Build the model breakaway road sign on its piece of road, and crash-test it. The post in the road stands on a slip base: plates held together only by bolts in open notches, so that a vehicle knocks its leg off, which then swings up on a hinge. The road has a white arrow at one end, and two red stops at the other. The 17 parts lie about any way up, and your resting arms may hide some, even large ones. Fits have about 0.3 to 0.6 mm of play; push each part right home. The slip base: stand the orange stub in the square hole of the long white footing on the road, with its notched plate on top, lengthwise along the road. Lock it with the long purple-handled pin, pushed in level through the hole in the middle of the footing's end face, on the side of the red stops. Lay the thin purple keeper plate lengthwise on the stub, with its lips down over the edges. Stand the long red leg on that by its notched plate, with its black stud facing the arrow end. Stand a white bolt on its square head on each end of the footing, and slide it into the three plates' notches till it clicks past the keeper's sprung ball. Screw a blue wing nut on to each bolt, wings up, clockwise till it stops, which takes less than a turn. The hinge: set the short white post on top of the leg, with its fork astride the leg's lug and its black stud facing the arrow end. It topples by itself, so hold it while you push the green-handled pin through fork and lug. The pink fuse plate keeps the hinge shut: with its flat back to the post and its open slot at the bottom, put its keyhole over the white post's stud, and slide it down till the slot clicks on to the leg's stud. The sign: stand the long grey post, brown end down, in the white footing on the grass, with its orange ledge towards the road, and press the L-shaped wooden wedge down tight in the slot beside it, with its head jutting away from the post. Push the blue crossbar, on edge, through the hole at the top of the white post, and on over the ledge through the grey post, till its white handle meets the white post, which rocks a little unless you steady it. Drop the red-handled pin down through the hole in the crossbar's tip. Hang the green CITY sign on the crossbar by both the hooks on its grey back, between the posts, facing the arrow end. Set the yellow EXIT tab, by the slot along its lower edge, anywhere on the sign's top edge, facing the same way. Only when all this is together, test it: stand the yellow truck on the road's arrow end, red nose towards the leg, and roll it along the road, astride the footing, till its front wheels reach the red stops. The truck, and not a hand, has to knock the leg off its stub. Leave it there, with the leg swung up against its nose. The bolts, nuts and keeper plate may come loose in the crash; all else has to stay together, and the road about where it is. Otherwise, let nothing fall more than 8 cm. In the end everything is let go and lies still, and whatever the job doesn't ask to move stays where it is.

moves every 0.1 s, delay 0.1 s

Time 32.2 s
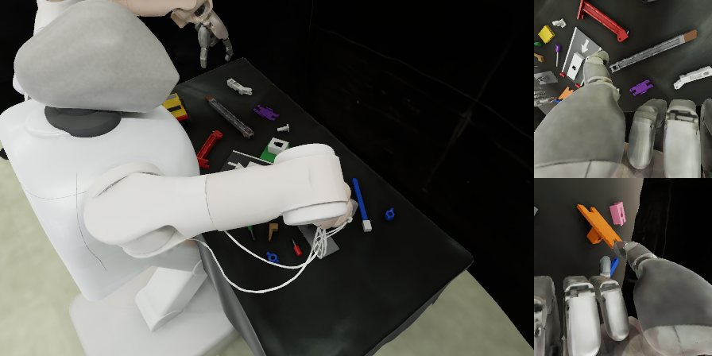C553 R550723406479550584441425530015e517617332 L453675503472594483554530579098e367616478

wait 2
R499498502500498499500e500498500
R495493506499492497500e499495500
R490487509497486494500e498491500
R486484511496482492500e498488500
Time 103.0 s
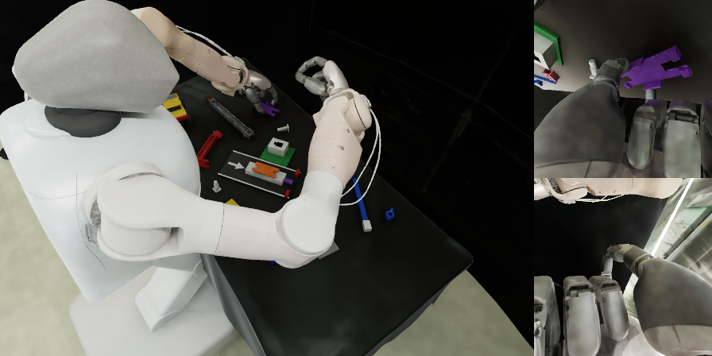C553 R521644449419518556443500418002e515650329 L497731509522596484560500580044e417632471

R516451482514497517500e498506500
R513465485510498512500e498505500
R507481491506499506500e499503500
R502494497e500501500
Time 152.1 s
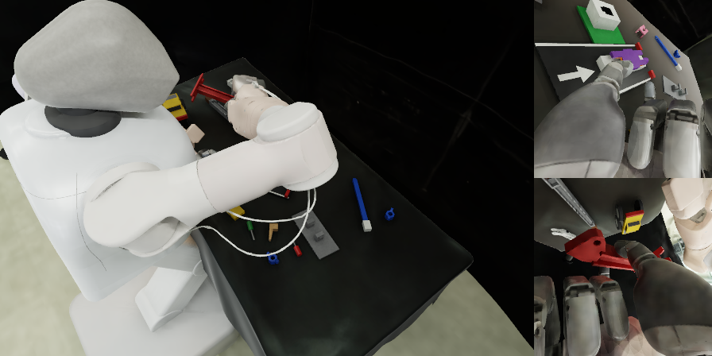C553 R472676453463584540463526411020e512608345 L476717427594511532532508405032e360664465

hold
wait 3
R499499500e500500500
R498499500499500502490e500501500
R497499501499501504490e501503500
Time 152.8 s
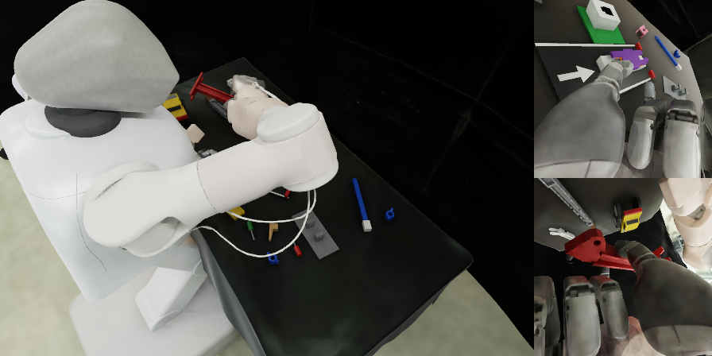C553 R471676453461583540462525411020e512608345 L476717427594511532532508405032e360664465

R495499501499502507490e502505500
R494498501499503509490e502506499
R493496502499504511490e502507499
R492495502499505513490e503509499
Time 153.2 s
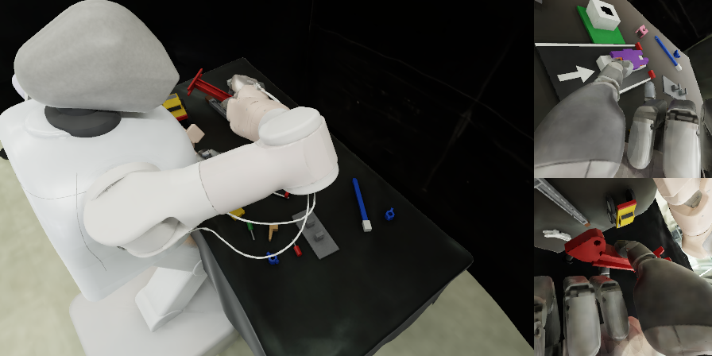C553 R469675453453579540456519412020e513610345 L476717427594511532532508405032e360664465

R492495502498505515490e503511498
R492495503498505517490e503512498
R492494503498506518490e503513498
R493492503498507520490e504515497
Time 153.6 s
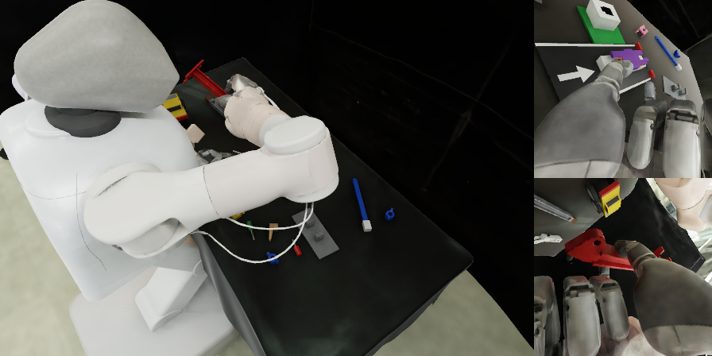C553 R466672455439567543446504416020e514615344 L476717427594511532532508405032e360664465

R493492503497507522490e503516497
R495491504497508523490e503516497
R497490504497509523490e503517496
R499490504496509525490e503518495
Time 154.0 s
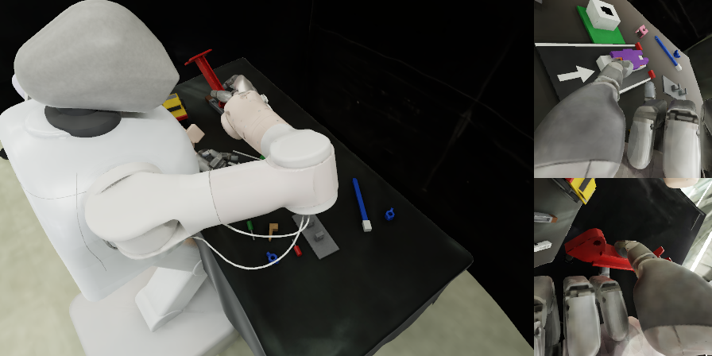C553 R463668456425545549439481423020e516622342 L476717427594511532532508405032e360664465

R501491504496509526490e502519495
R504491505496510527490e502520494
R507492504495510528490e501520493
R510493503495510528490e501520492
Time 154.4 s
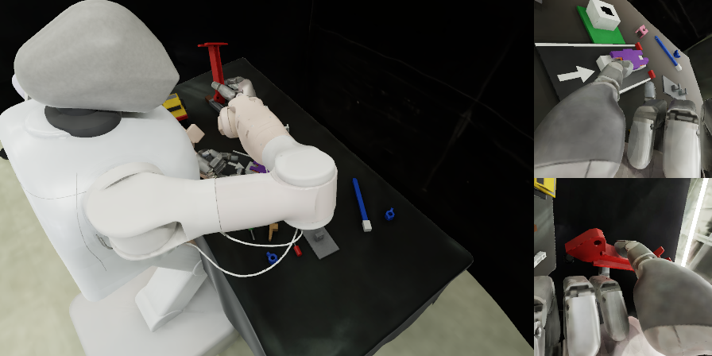C553 R465664458420517558442451435020e517630340 L476717427594511532532508405032e360664465

R512495503495511528490e500520492
R514497502495511529490e499520492
R516498501494511530490e499520491
R518501500494511530490e498520490
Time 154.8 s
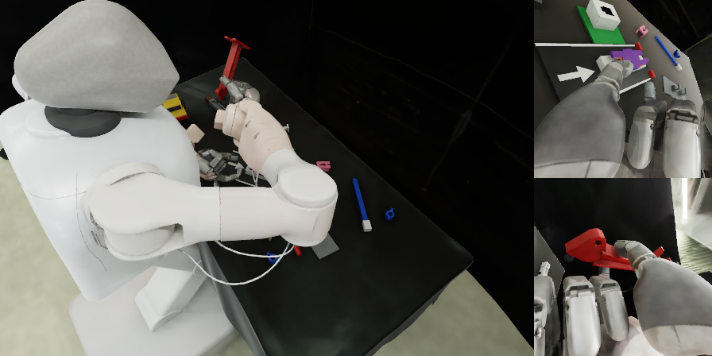C553 R471662460430488571460424448020e517639336 L476717427594511532532508405032e360664465

R520504499494511529490e498519490
R521506498493512530490e497519489
R521509497493512530490e496519489
R521512495493511529490e496519488
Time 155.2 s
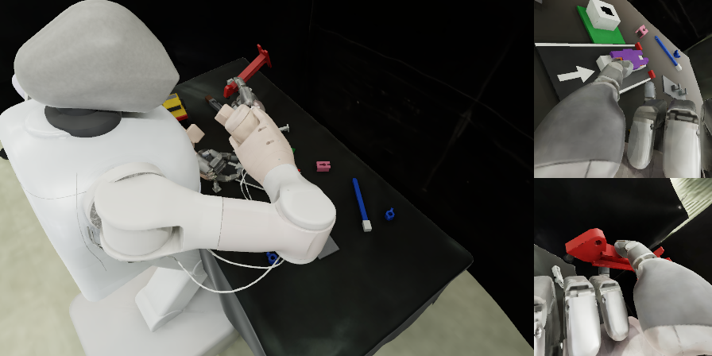C553 R480664459454469584492408462020e516647332 L476717427594511532532508405032e360664465

R520514494492510529490e495518487
R519515493492510529490e495516487
R519518491492511529490e494516487
R518519489493510528490e494515486
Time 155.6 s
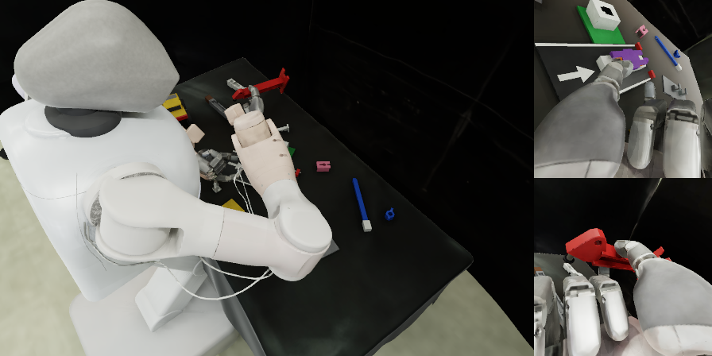C553 R488671456484466593529409472020e513655326 L476717427594511532532508405032e360664465

R515520488493509528490e494514486
R513519488493509527490e493513487
R512520487493509526490e493512487
R510520487493508525490e493511487
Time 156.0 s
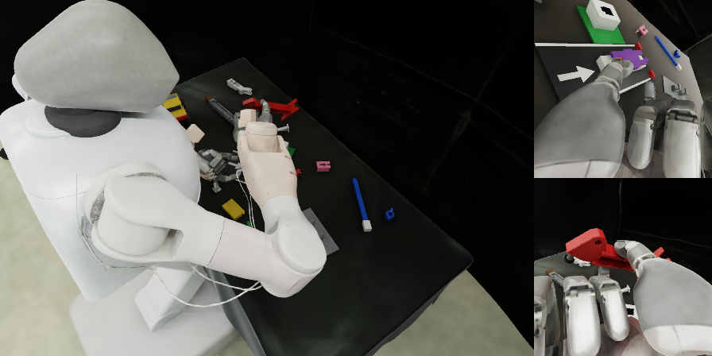C553 R495680451510476597561425475020e511661320 L476717427594511532532508405032e360664465

R508519486493507524490e493510487
R506518486494507524490e493509487
R504516486495507523490e493508488
R503515487495506521490e493507488
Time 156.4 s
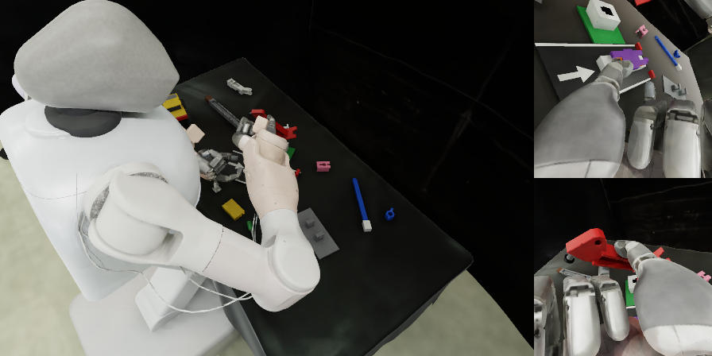C553 R498688445527493596582450473020e508665315 L476717427594511532532508405032e360664465

R503514487495505520490e493507489
R502513487496505519490e494506489
R501511488496505517490e494505490
R501509489496505516490e495504491
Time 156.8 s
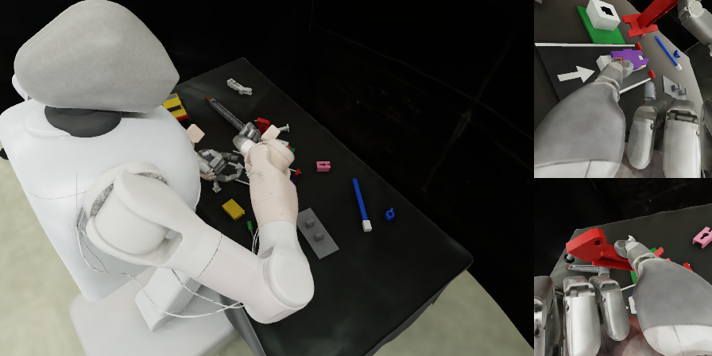C553 R498694439534509593591474469020e505668310 L476717427594511532532508405032e360664465

R500508490497504515490e495503492
R500507491498503513490e495503492
R500506492498503512490e496503493
R500504493498502510490e496502494
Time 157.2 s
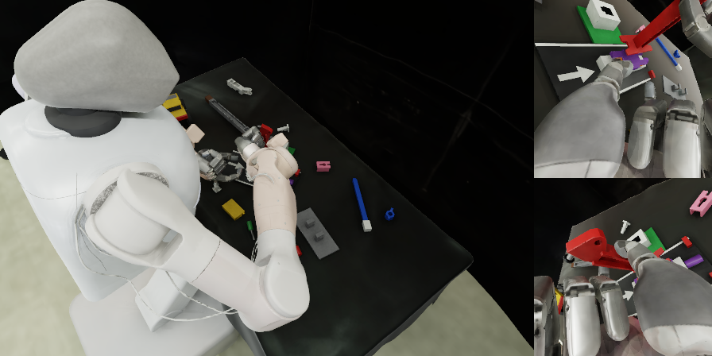C553 R498698435536521591593493465020e503669307 L476717427594511532532508405032e360664465

R500503494499502508490e497501495
R500503496499502506490e498501496
R500501497500501505490e498501498
Re499500498
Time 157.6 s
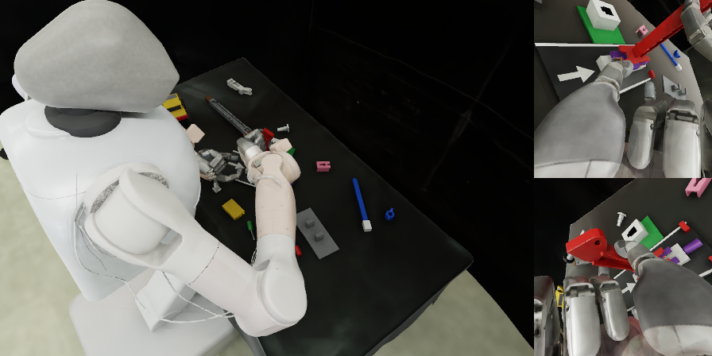C553 R498699433535527589593503463020e502670305 L476717427594511532532508405032e360664465

Re500500500
hold
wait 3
R500501500
R500503500499500499490
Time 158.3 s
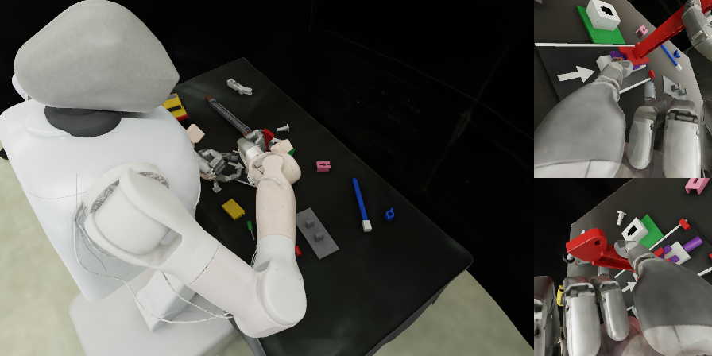C553 R498699432535528590593504462020e501670304 L476717427594511532532508405032e360664465

R501503501
R501503501
R500504500
R499503500
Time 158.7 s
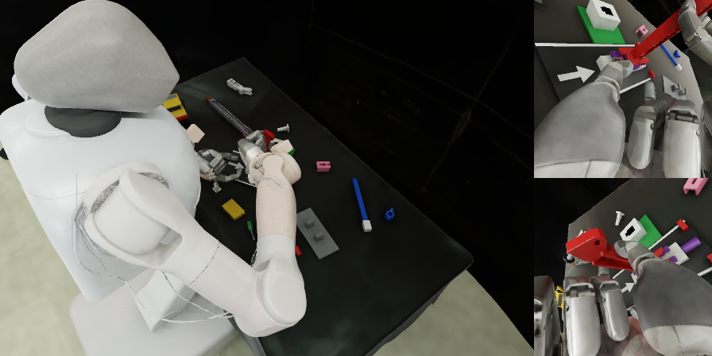C553 R498700432536528589593503462020e501670305 L476717427594511532532508405032e360664465

hold
hold
R500501500
R500502500
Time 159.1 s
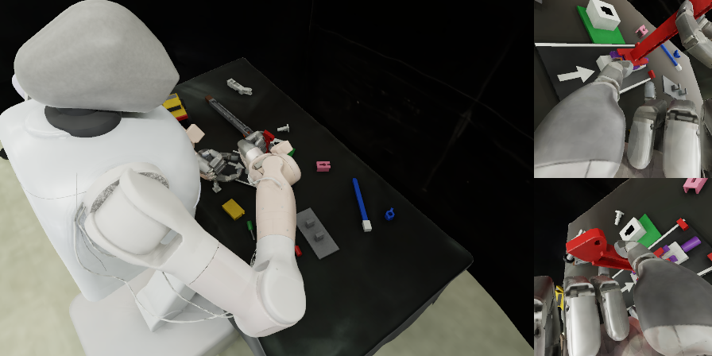C553 R498701432535528589593503462020e501670305 L476717427594511532532508405032e360664465

R500502500e495506500
R500502500e495506500
R500503500
hold
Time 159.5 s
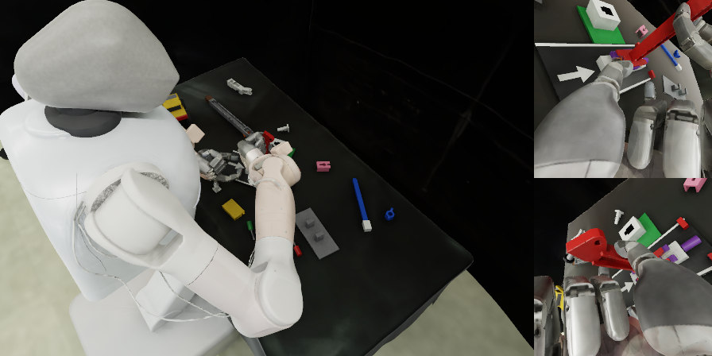C553 R498702433535528589593503462020e500672305 L476717427594511532532508405032e360664465

hold
hold
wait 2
R500501500500500499526
R500500500500500499526
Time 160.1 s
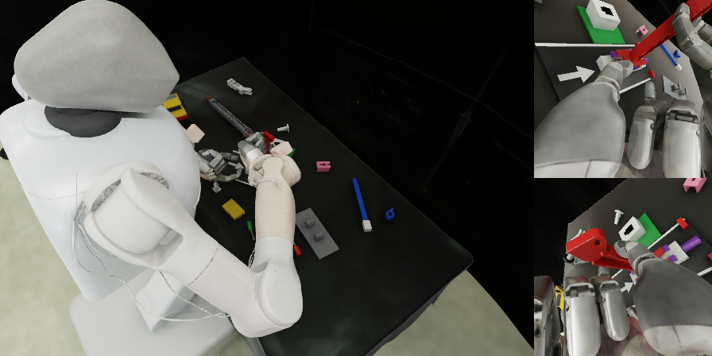C553 R498702433535528589593503462022e500672305 L476717427594511532532508405032e360664465

R500500500500500500517
hold
hold
hold
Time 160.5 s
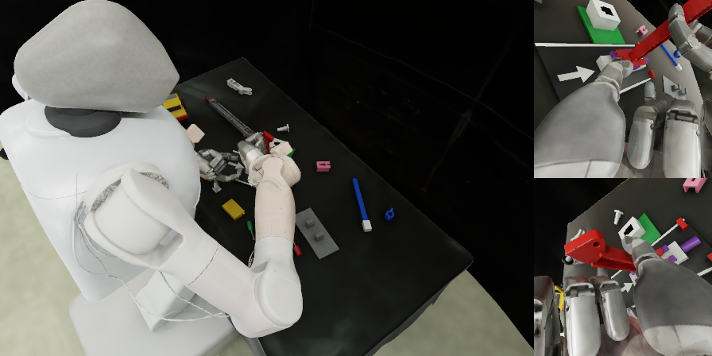C553 R498702433535528589593502462040e500672305 L476717427594511532532508405032e360664465

hold
R499499498
R499499496
R499499495
R498498496
R498498496
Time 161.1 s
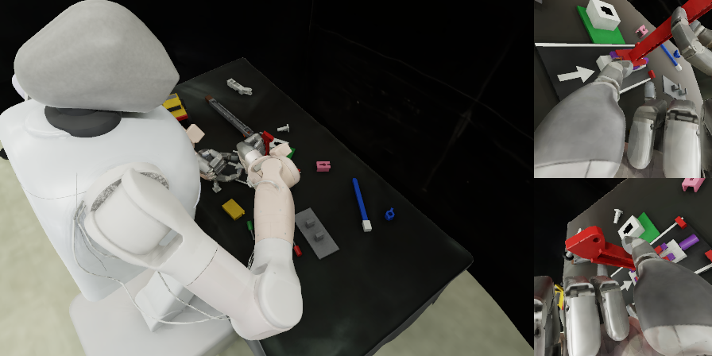C553 R497702431535528589593502463040e500671303 L476717427594511532532508405032e360664465

R499499496
R499499496
R500499498
R500499498
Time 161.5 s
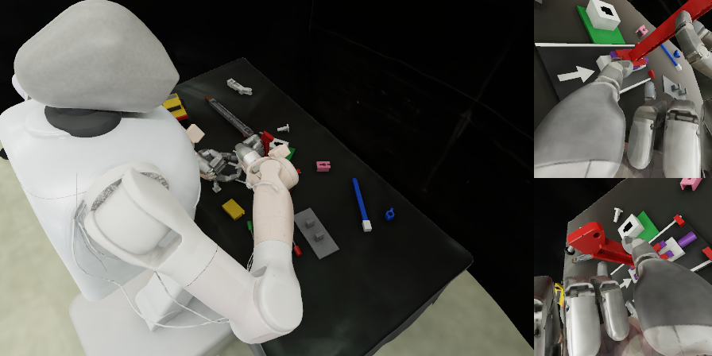C553 R497701430535528589593502463040e500671302 L476717427594511532532508405032e360664465

R499499497
R499499497
R499499497e496503496
R499499497e496503496
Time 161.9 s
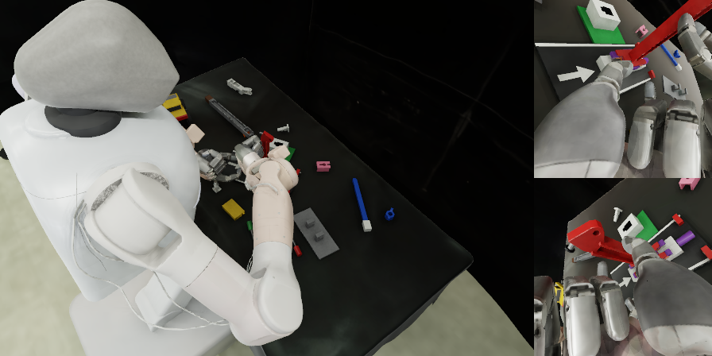C553 R497701428535528589593502462040e499670301 L476717427594511532532508405032e360664465

R498499496
R499499496
R499499497
R499499497
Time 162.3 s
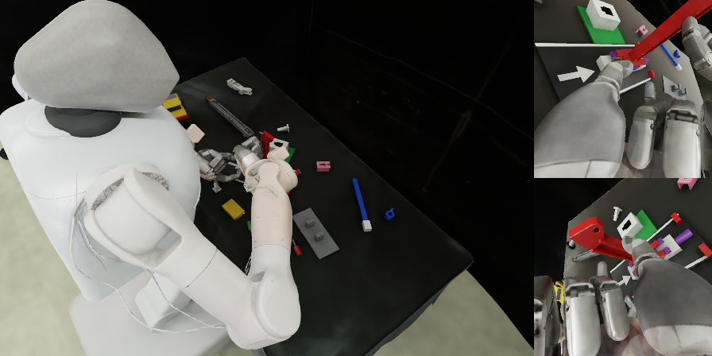C553 R496700427535528589593502463040e499670299 L476717427594511532532508405032e360664465

R500499498
hold
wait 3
L499500497500502500500e501498501
L497502491500508502500e504494506
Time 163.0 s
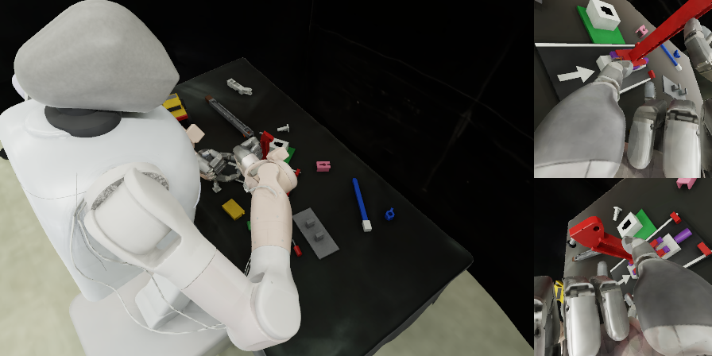C553 R496700426535528589593502463040e499670299 L476717427594511532531508405032e361664466

L493505484500515504500e508487511
L487507482500520507500e511481515
L480509484500523510500e511476516
L473510490500524512500e510472516
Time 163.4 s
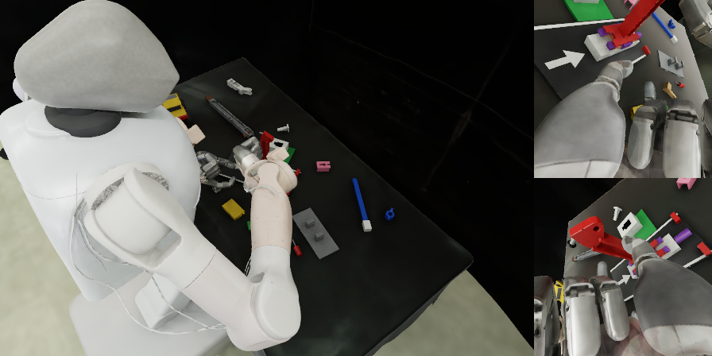C553 R496700426535528589593502463040e499670298 L471719419598519507506509401032e364658470

L467510497499522515500e508470514
L464509505498518516500e505470512
L464506511498514515500e502472509
L468502512498510514500e499477506
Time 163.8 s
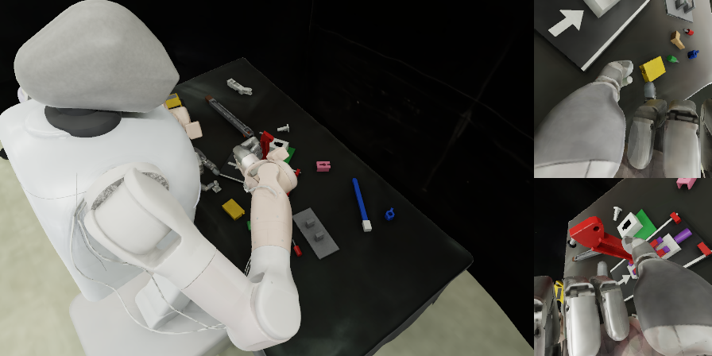C553 R496700426535528589593502463040e499670298 L456724419589540477473504404032e367646476

L476499511499507511500e498482504
L486499508499504507500e499489502
L495499503499501503500e500496501
hold
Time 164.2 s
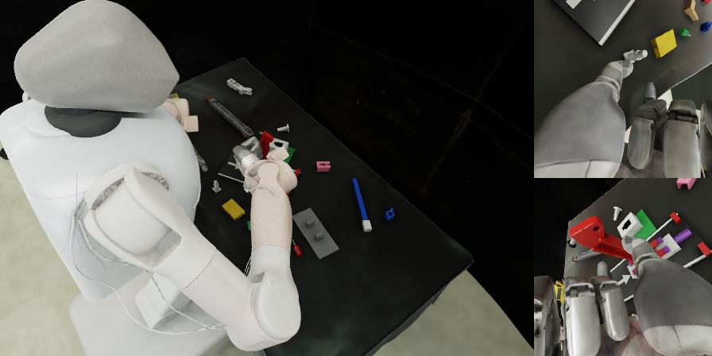C553 R496700426535528589593502463040e499670298 L447724422580551468464498407032e367639478

hold
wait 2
L505504499500500500492
L510507497500500500492
L511507495
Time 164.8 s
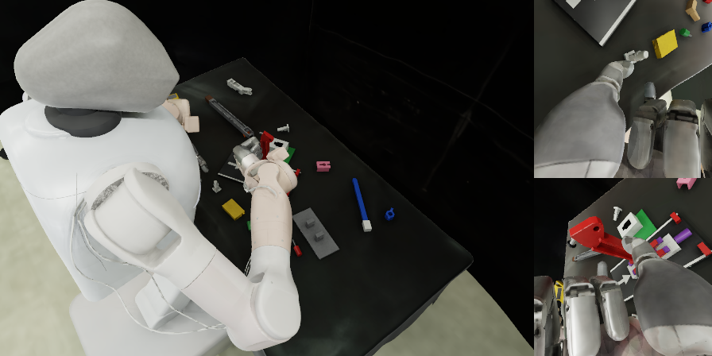C553 R496700426535528589593502463040e499670298 L448725422579552468464497407029e368640478

L510506495
L510506495
L511506496
L510506496500501499500
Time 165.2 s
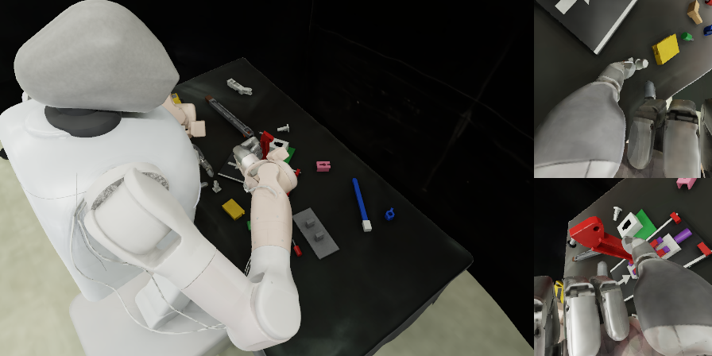C553 R496700426535528589593502463040e499670298 L453728420579552468464497407027e373642478

L506503497
L505503497e510499501
L506504498e512499501
L506503498
